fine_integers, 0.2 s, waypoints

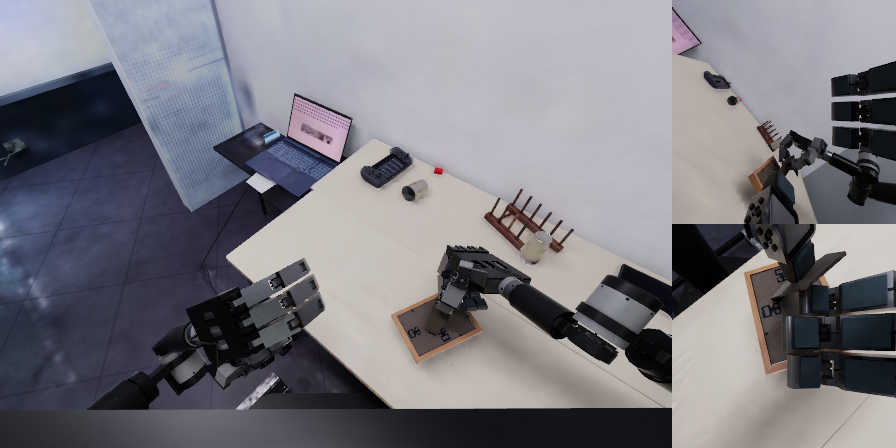R 370 -247 141, -50 23 -83, -71 44 55, 0, tips -112 -76 121, -90 -86 112, -54 -87 103, -34 -107 98. L 298 63 264, 62 -63 -47, 34 -33 88, 76, tips -112 55 138, -130 139 134, -107 160 134, -81 179 130. Base. Camera 40 1 812, 65 -1 -76, 0 -100 1
36975,-24715,14101,13455,-23651,-6685,0,-11186,-7595,12090,-8960,-8564,11223,-5448,-8725,10320,-3410,-10711,9841,29848,6311,26355,19364,8069,4725,7585,-11164,5525,13774,-13033,13897,13434,-10667,16040,13423,-8126,17885,12956,0,0,0

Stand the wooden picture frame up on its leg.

36452,-24166,14508,13519,-23456,-6784,0,-11185,-7593,12092,-8977,-8587,11239,-5477,-8769,10354,-3423,-10732,9857,29981,6232,26442,19319,8072,4738,7526,-11145,5531,13774,-13039,13891,13359,-10700,16082,13418,-8149,17915,12954,-18,6,-1
